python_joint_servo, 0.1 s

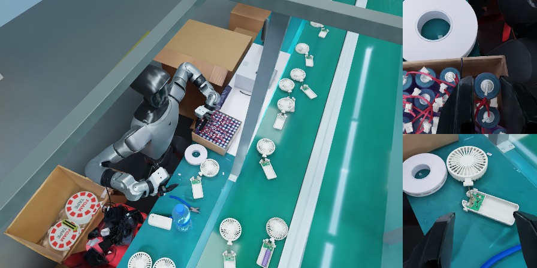R joints 35 -51 -40 -43 42 31 63, 151 -166 182, 41 73 -54, 86 -51 -5, 42. L joints 31 77 6 -19 -22 -18 -70, 94 163 92, -17 -69 -71, -98 20 3, 18. Camera 433 -469 1128, -25 49 -84, 89 45 0
right.servo_j([0.613, -0.884, -0.706, -0.749, 0.726, 0.538, 1.093])
right.gripper.move(0.042)
left.servo_j([0.539, 1.348, 0.105, -0.340, -0.382, -0.315, -1.219])
left.gripper.move(0.018)

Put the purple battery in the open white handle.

right.servo_j([0.573, -0.909, -0.646, -0.777, 0.724, 0.556, 1.058])
left.servo_j([0.575, 1.319, 0.170, -0.271, -0.502, -0.406, -1.291])
left.gripper.move(0.000)
